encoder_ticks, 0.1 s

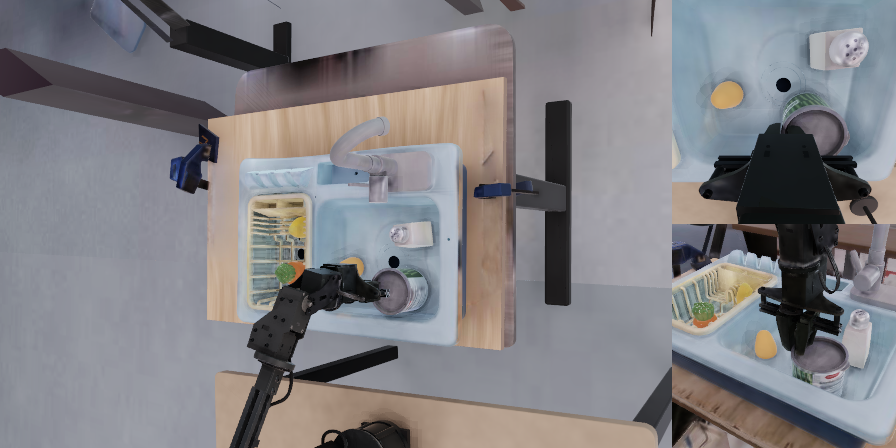R joints -12 -5 23 0 70 -11, 263 -58 97, -2 -1 -100, -3 -100 1, 6. Camera 326 -515 820, 4 58 -82, -3 -82 -58
1907,1996,2310,2043,2849,1922,6

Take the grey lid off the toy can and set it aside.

1898,1984,2315,2042,2862,1918,0
